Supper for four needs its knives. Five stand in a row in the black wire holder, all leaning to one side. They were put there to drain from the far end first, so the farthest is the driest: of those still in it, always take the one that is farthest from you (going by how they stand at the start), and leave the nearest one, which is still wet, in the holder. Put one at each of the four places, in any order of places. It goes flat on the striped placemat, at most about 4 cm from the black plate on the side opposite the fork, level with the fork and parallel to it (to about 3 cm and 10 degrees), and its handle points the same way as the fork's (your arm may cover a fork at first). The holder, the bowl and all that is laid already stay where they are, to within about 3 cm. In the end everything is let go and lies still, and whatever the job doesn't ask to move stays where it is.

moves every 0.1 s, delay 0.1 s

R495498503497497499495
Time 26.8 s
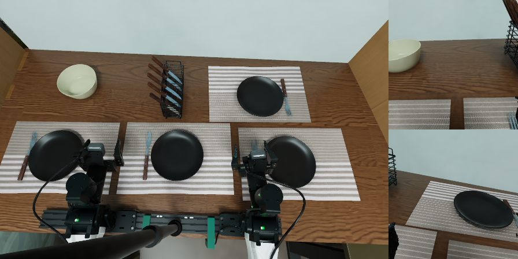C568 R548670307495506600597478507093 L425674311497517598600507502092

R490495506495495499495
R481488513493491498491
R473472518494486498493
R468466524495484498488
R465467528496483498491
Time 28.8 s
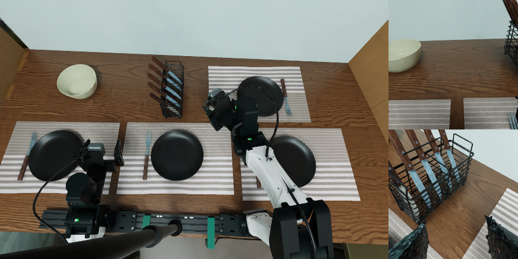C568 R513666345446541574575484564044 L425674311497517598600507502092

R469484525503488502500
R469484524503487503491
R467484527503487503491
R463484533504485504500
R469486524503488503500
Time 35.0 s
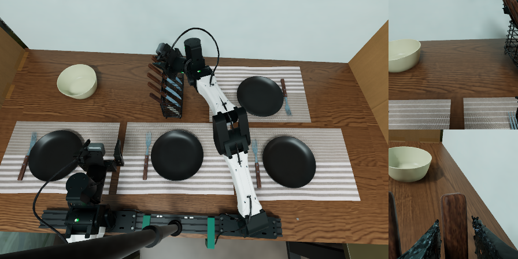C568 R462673395411525538533480592026 L425675311497517598600507502092

R500503498
R500503498
R500502499
hold
R500498500
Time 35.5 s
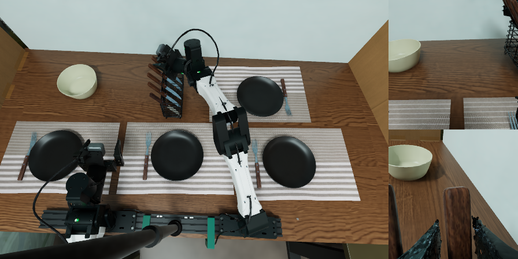C568 R462675395411526538533480592026 L425675311497517598600507502092

R500498500
R500498500
R500498500
R500498500
R500498500
R500498500
R500498500
R500498500
R500498500
R500498500500499500474
R500498500500499500474
R500497500501499500485
R500497500501499500485
R500497500501499500486
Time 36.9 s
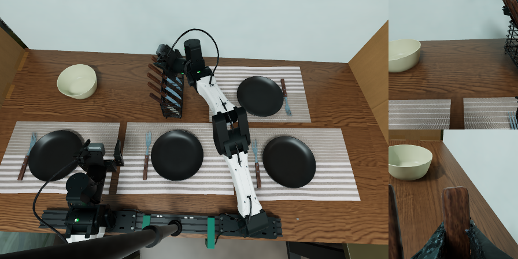C568 R462675395411526537533481592015 L425675311497518598600507502092

R500490500502500501490
R499483500502501503490
R498472500503503504490
R497462500504504506490
R497449499504506507490
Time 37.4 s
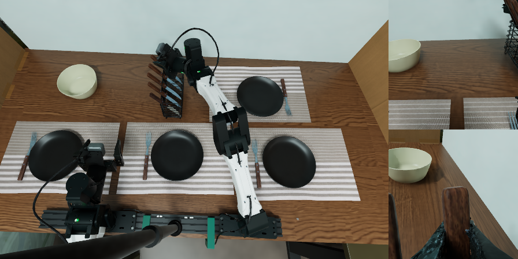C568 R462673395411524538534480592015 L425675311497518598600507502092

R497436498504508508490
R498422497506510510490
R499413496507511512490
R500412496506513511490
R502416496504515510490
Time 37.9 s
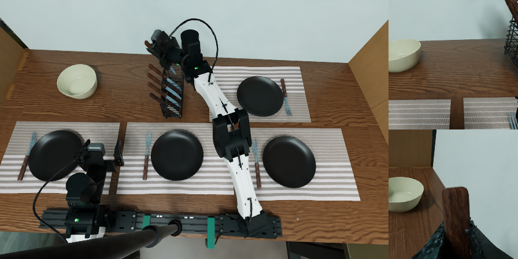C568 R459656395411513544541477588015 L425675311497518598600507502092

R516430500500521502490
R530438503496526495490
R548451507495530491490
R558459510497531490490
R565480512495530491490
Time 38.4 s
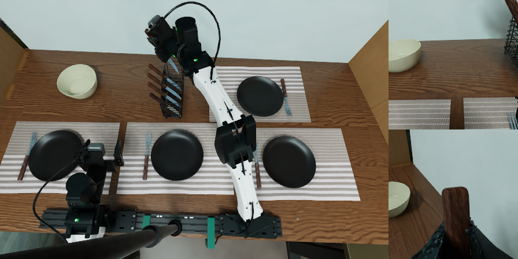C568 R464642394426526562560484578015 L425675311497518598600507502092

R569501514492530491490
R575521516489530491490
R576535515486530491490
R574540512485529493490
R571538509485528494490
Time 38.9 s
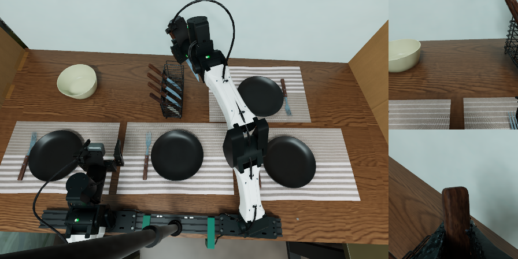C568 R486651397453547575579486559015 L425675311497518598600507502092

R571535506487527495490
R571534506488527495490
R571540503487528494490
R570542503488528494490
R570551503487527494490
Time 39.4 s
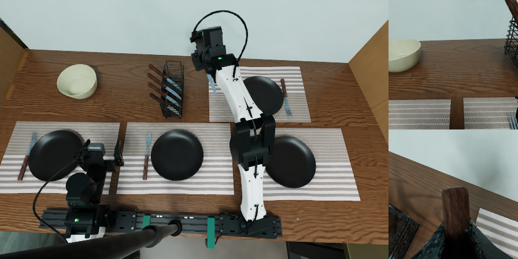C568 R507667399477564573592489539015 L425675311497518598600507502092

R570561501485527494490
R567565500485526494490
R562565498486524494490
R553553497489521494490
R546543496491518495490
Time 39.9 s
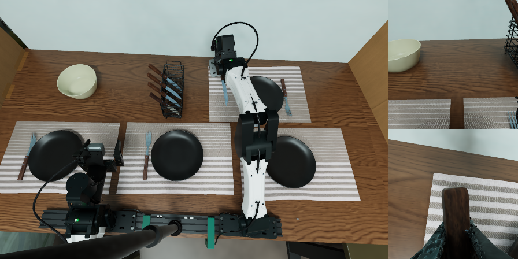C568 R529685399501576565598488514015 L425675311497518598600507502092

R533529497494513496490
R523517498497509497490
R516509499499507497490
R514505499499506498490
R513505499499505498490
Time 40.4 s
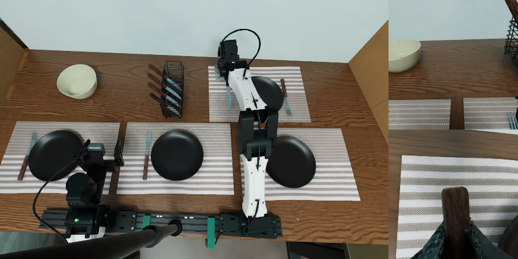C568 R537694398510580559599485503015 L425675311497518598600507502092

R513505499499505498490
R511505500500504498490
R509505500499503498490
R505505499
R502504500
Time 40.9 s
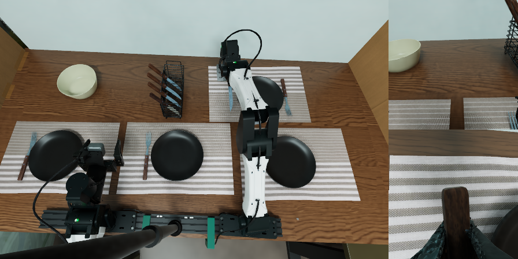C568 R540695398514580558599483499015 L425675311497518598600507502092

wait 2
R499498500
R499498500
R500498500
R499498500
R499498500
R500498500
R500498501
R500498501
R499498501
R499497501
R500497501
R499498501
R499498501
R502505501500500500490
R505513501498500500490
R507525499495500500490
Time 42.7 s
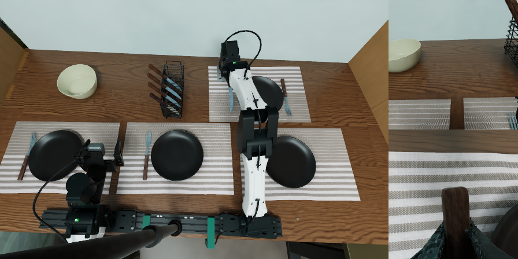C568 R541696398515581557599483499015 L425675311497518598600507502092

R507534498494499499490
R504534497494499499490
R501530496494498500490
R499525496495498500490
R499522496496499500490
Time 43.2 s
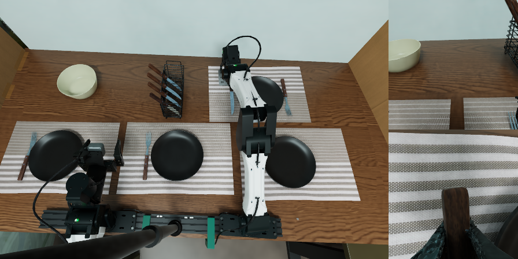C568 R543705397516584552598482499015 L425675311497518598600507502092

R498520496496499500490
R498517497497499501490
R499517497497499500490
R498517496497499500490
R498518496497499500490
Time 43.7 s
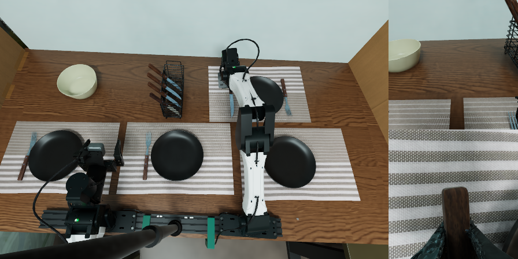C568 R543709396516585550598481499015 L425675311497518598600507502092

R499519496497499500490
R499517496497499500490
R498515496497499500490
R498514496497499501490
R498514496497499501490
R498514496497499501490
R498514496497499500490
R499514496497499500490
R499513496
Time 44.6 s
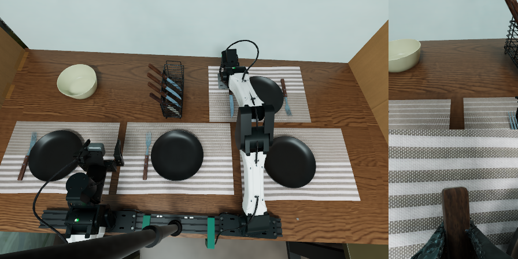C568 R543710396516586549598481500015 L425675311497518598600507502092

R499512497
R499507498
R499502499
hold
R499498499
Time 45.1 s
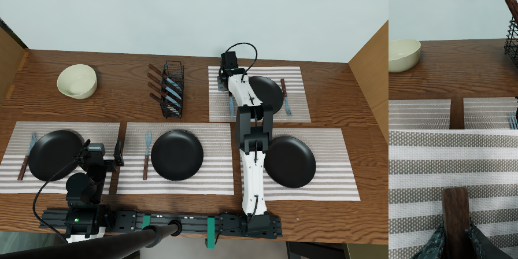C568 R543714395516587547598481501015 L425675311497518598600507502092

R499498500
R499498499
R500498500
R500498499
R500498500
hold
R500498500
R500498500
hold
R500498500
R500498500
hold
R500498500500500500524
R500498500500500500524
R500498500500500500517
R500498500
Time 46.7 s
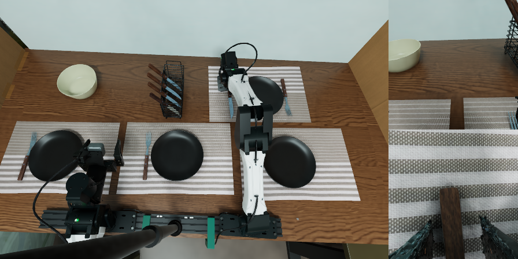C568 R543714395516587547598481501038 L425675311497518598600507502092

hold
hold
R500492501502499500500
R500487502503499501500
R499476504505499501500
R499465506507499501500
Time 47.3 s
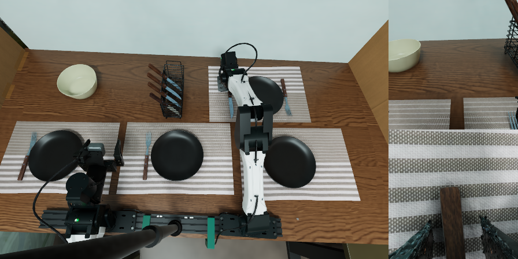C568 R543714395516587547598482501038 L425675311497518598600507502092

R498453507509497502500
R496443508510494503500
R487440506510486505500
R479444503509479506500
R468448497509473508500
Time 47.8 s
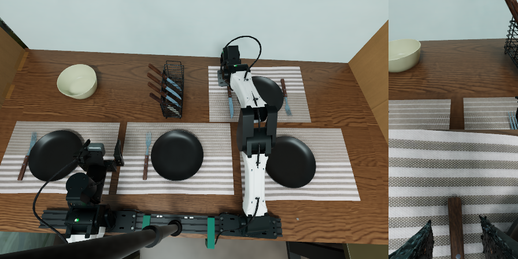C568 R540702397509584553599486506038 L425675311497518598600507502092

R459450494509469509500
R452450491510467509500
R446449489511466509500
R443449486512466510500
R437450484513465510500
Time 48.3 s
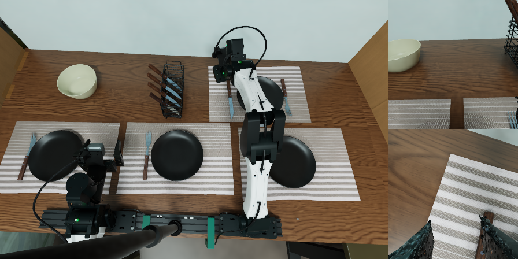C568 R528688395480579558592495538038 L425675311497518598600507502092

R433452481514464510500
R433453478514464511500
R435456476514465511494
R436458475515465511494
R435463474516466511494
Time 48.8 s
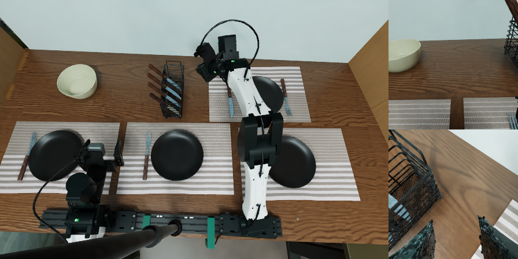C568 R508678390451568554574499568035 L425675311497518598600507502092

R434467474517466511500
R439475473515468509500
R445484474514470508500
R454489480513475507500
R461496484511479507500
